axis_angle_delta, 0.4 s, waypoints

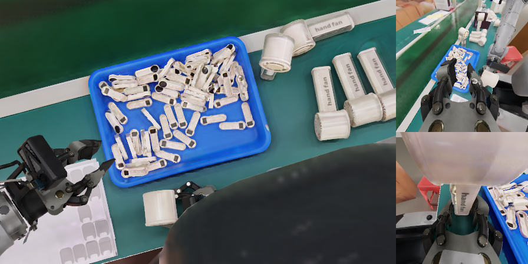R 208 109 31, 14 97 -22, 99 -14 1, 43. L 310 162 255, 35 -89 -29, -93 -37 0, 21. Camera 183 42 1022, 16 -4 -99, -26 -96 0

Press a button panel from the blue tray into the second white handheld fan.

right position: 0.0 -0.1 -0.1; rotation: -0.89 -0.08 -0.46 0.4; gripper: 5.8
left position: 0.0 0.0 0.0; rotation: 0.85 0.34 -0.40 0.1; gripper: 2.2
